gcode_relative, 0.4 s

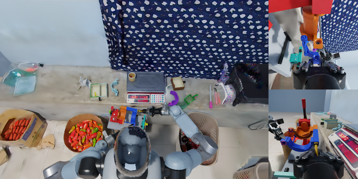R 480 -47 46, 12 92 -36, 99 -11 5, 11. L 354 22 46, 63 -77 -8, -7 -16 98, 22. Camera -88 -12 1334, 52 2 -85, 4 -100 0

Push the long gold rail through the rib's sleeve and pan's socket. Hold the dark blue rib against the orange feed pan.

T1 G91 G1 X0.9 Y7.8 Z1.0 A0.0 B0.0 C0.0 S0.0
T2 G91 G1 X0.0 Y0.0 Z0.0 A0.0 B0.0 C0.0 S0.0
